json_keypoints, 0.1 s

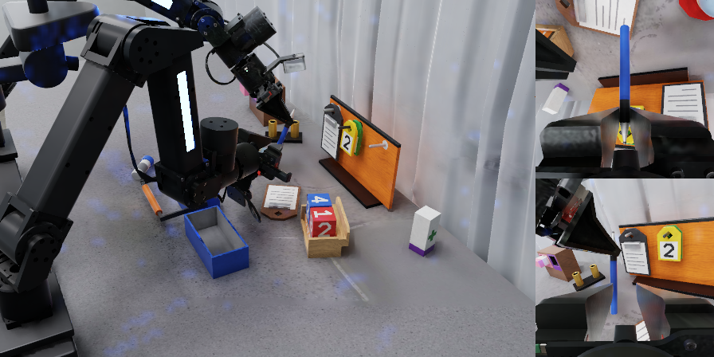R 471 -54 131, 88 45 -15, 41 -89 -21, 26. L 528 -9 152, 48 -43 -77, 47 86 -20, 10. Camera 23 -833 611, 41 74 -53, 87 -49 0
{"right": {"points": [365.4, -107.6, 148.3, 461.8, -33.7, 135.4, 480.8, -74.4, 125.9]}, "left": {"points": [470.5, 42.6, 243.6, 534.6, 3.5, 148.8, 520.6, -22.2, 154.7]}}

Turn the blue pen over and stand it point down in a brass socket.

{"right": {"points": [365.4, -107.7, 148.0, 461.8, -33.9, 135.2, 480.7, -74.2, 125.8]}, "left": {"points": [470.1, 33.5, 247.0, 529.9, -12.0, 152.9, 520.3, -29.1, 157.1]}}
